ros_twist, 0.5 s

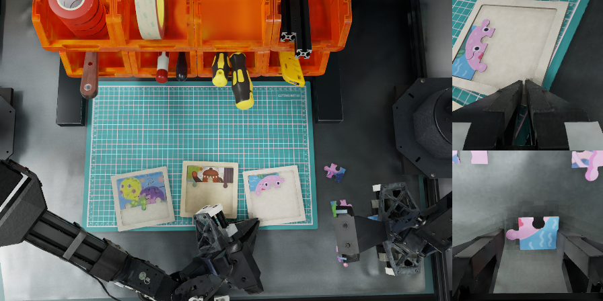R -191 -322 24, 3 -3 -100, 100 8 2, 39. L -181 -83 19, 50 -69 -52, -86 -42 -28, 0. Camera -186 -10 790, 19 -3 -98, -2 -100 3

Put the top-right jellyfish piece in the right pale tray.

right_twist: {linear: {x: 0.059, y: 0.117, z: 0.018}, angular: {x: 0.02, y: -0.03, z: 0.01}}
right_gripper: {position: 0.034}
left_twist: {linear: {x: 0.000, y: 0.000, z: -0.001}, angular: {x: 0.00, y: 0.00, z: 0.00}}
left_gripper: {position: 0.000}
